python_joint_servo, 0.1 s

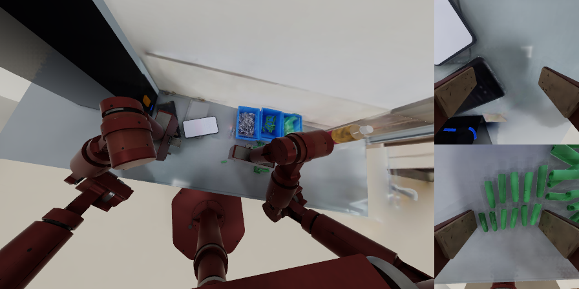R joints 151 -109 -102 -112 -18 136 26, 412 -169 12, 0 1 -100, -34 -94 -1, 74. L joints 4 105 -34 -94 -38 127 35, 500 116 46, 0 0 -100, -93 37 0, 74. Base. Head -8 80. Camera 396 -12 531, 17 -11 -98, -10 -99 9
right.servo_j([2.629, -1.895, -1.786, -1.962, -0.306, 2.366, 0.445])
right.gripper.move(0.074)
left.servo_j([0.062, 1.835, -0.597, -1.639, -0.669, 2.216, 0.613])
left.gripper.move(0.074)
base.move(0.000, 0.000, 0.000)
head.move(-0.139, 1.394)

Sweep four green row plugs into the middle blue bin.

right.servo_j([2.630, -1.894, -1.786, -1.963, -0.309, 2.368, 0.445])
right.gripper.move(0.067)
